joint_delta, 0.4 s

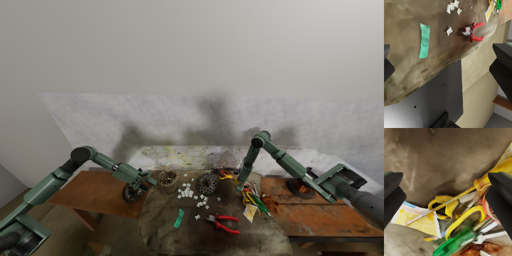R joints 142 -63 -118 -82 58 110 -20, 548 -289 114, -2 8 -100, 90 -43 -5, 63. L joints 63 70 -75 -103 -78 84 -41, 477 205 207, -8 -76 -65, -8 -64 76, 73. Torso joints 395. Base. Camera 98 0 805, 85 0 -53, 0 -100 1

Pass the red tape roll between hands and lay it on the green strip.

R536562452589518463263502 L500500500500500500500502 B500500500
